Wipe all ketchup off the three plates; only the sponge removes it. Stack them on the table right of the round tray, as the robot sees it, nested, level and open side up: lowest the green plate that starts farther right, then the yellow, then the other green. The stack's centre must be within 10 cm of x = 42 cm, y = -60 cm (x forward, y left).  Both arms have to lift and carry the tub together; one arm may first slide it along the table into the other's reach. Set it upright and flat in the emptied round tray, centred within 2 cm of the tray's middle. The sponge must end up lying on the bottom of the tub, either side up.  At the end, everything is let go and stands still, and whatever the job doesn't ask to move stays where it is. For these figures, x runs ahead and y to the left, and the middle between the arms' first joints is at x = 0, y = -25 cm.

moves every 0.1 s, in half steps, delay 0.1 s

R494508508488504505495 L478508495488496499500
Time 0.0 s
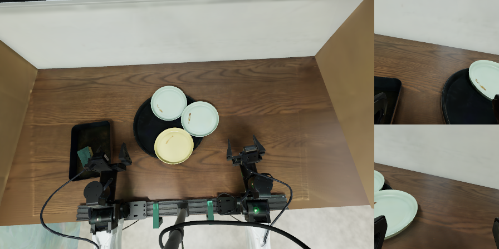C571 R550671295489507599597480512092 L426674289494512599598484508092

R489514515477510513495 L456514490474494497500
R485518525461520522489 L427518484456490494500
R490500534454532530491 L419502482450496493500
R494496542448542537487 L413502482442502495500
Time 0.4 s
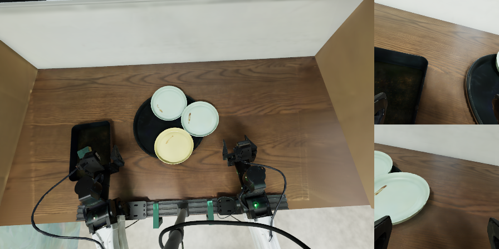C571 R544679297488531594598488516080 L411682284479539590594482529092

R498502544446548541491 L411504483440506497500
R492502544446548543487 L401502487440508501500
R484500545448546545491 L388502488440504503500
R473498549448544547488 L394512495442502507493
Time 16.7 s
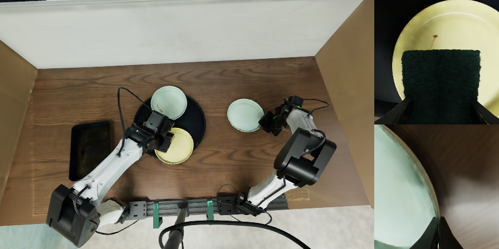C571 R588715320477596518571529436002 L474694296519596519590490459042

hold
hold
hold
hold
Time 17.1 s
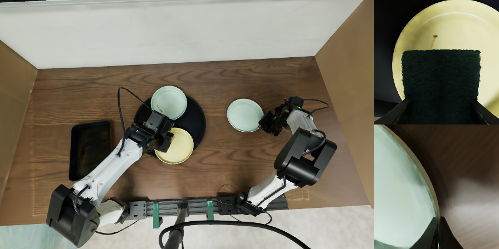C571 R588715320475595519572531438002 L474694296519596519590490459042

hold
hold
R502500500500502500518
R502500500500502500518
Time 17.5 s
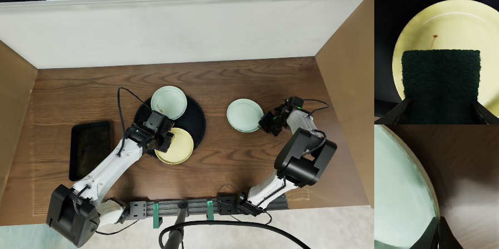C571 R587715320475595519572532438007 L474694296519596519590490459042

R500500500500500500520
R500500498500500500509
R504478496498500498508
R506454494498500498505
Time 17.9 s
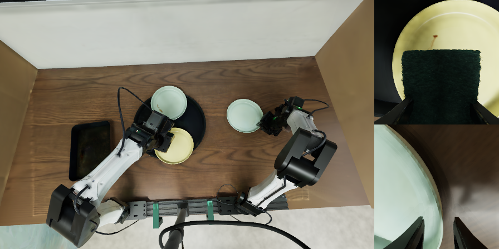C571 R587715320475595520571532438028 L474694296519596519590490459042

R508412492500500498510
R516370501508498492508
R472374499512492491500
R422398490515486489500
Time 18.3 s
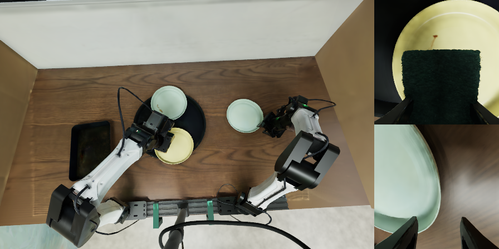C571 R586704315472595515570531436038 L474694296519596519590490459042

R377436472506480492500
R348464454496480498500
R348476450492482498500
R354476449492486496500
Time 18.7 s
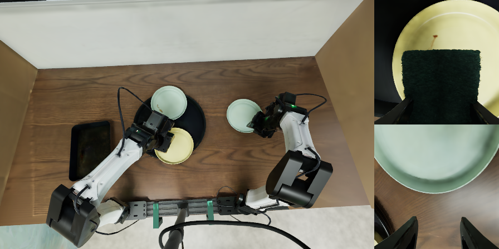C571 R563697310471595512579531447038 L474694296519596519590490459042

R356474449492488496500
R359476447492490494500
R361478447492490494500
R363480445492492494500
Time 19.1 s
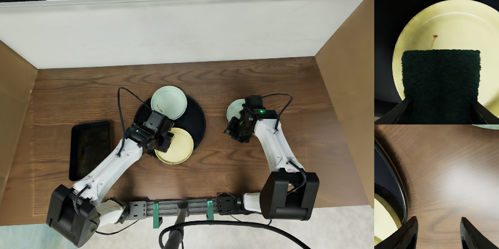C571 R537694302469595504585530457038 L474694296519596519590490459042

R365480447492494494500
R367480447494494496500
R382490456496496496500
R398498465498498496500
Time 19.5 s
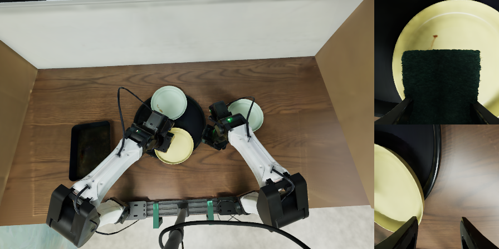C571 R513693291469595495590527465038 L474694296519596519590490459042

R427506484500502496500
R448512493500502494500
R472504505502504494500
R486496507506504494500
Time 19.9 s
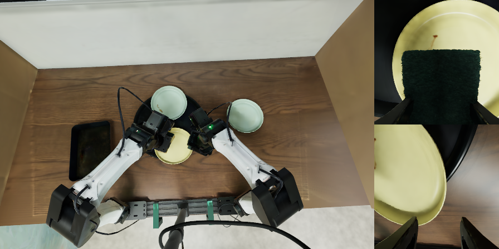C571 R504697287470595491591525466038 L474694296519596519590490459042

R491488512508502496500
R493486512508502496500
R493486512508500496500
R493488512508500496500
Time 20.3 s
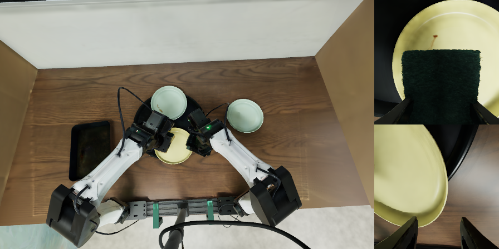C571 R504697287471595491590524465038 L474694296519596519590490459042

R493488512508500498500
R498490508
R500494506
R498494504
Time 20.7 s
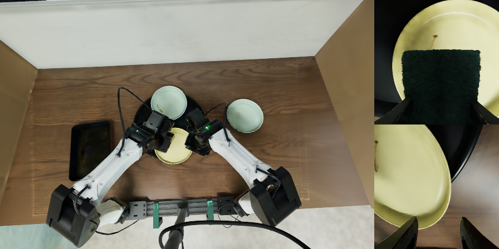C571 R503696288472596494591524465038 L474694296519596519590490459042

R498494502
R498496500
R498496500
hold
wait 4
